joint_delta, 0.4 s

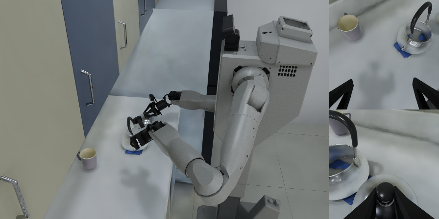R joints 11 -14 -6 103 -1 -24 33, 563 -255 114, 81 41 -42, 46 -89 0, 24. L joints 34 67 -57 -125 78 37 -23, 508 158 248, 57 -41 -71, -58 -81 0, 88. Torso joints -85. Base. Camera 165 1419 1325, 13 -81 -56, -99 -16 0

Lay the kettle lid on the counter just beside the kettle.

R477500508417500562500476 L500500500500500500500502
